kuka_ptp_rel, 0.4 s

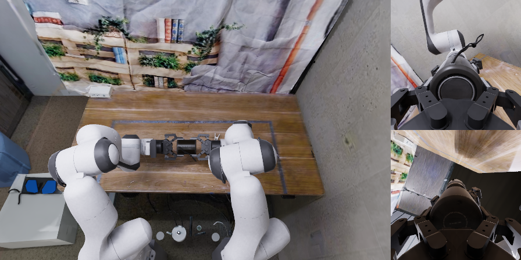R joints 27 34 -30 -128 98 76 -45, 489 -13 166, 1 100 0, -92 1 -39, 77. L joints 29 32 -25 -127 -78 99 147, 489 34 167, 0 -100 0, -80 1 -60, 77. Camera -101 -15 1239, 55 -2 -84, -1 -100 1

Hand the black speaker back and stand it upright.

R: GRIP(41.9)
L: GRIP(36.4)
